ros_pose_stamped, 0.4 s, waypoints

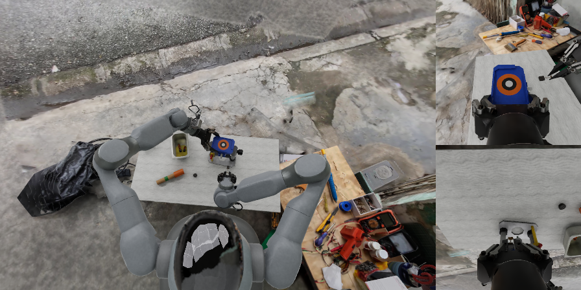R 402 -46 394, 58 -4 -81, 2 100 -3, 13. L 543 14 427, -6 -68 -73, -99 12 -2, 81. Camera 61 -6 1553, 39 2 -92, 8 -100 1
right_pose: {position: {x: 0.4016, y: -0.0458, z: 0.3943}, orientation: {x: 0.004, y: 0.952, z: -0.019, w: 0.305}}
right_gripper: {position: 0.0127}
left_pose: {position: {x: 0.5433, y: 0.0143, z: 0.4269}, orientation: {x: 0.616, y: -0.699, z: 0.249, w: 0.265}}
left_gripper: {position: 0.0811}

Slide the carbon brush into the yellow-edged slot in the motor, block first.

right_pose: {position: {x: 0.4199, y: 0.0024, z: 0.4031}, orientation: {x: 0.059, y: 0.938, z: -0.030, w: 0.341}}
right_gripper: {position: 0.0000}
left_pose: {position: {x: 0.5434, y: 0.0141, z: 0.4269}, orientation: {x: 0.615, y: -0.699, z: 0.250, w: 0.265}}
left_gripper: {position: 0.0398}
